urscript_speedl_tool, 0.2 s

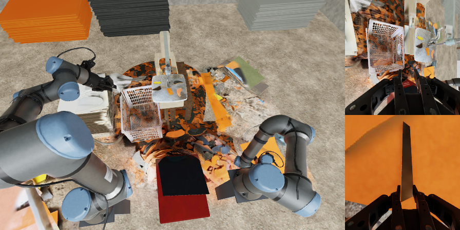R 726 1454 352, 25 96 13, 44 1 -90, 30. L -347 739 610, 48 83 29, 84 -53 12, 31. Camera 934, 0 86 50, 100 0 0

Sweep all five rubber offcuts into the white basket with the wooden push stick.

speedl(in_tool([0.016, 0.003, -0.059, 0.00, 0.00, 0.00]), a=5) # right
rq_move(254) # right
speedl(in_tool([0.000, 0.000, 0.000, 0.00, 0.00, 0.00]), a=5) # left
rq_move(165) # left
